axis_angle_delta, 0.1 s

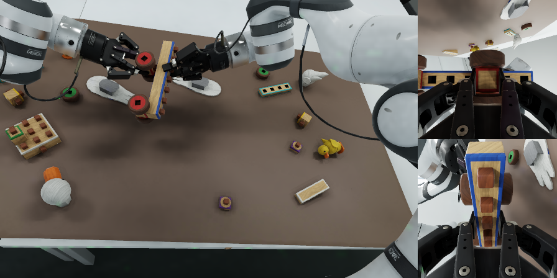R 554 23 171, -27 93 -27, 19 -22 -96, 32. L 573 85 159, -4 -94 -32, 96 -13 24, 32. Camera 8 11 714, 52 -15 -84, -2 -99 16

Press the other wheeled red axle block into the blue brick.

right rotation: -0.53 -0.24 -0.82 0.1; gripper: 0.0
left position: 0.0 -0.4 0.2; rotation: -0.23 0.69 0.68 0.4; gripper: 0.0
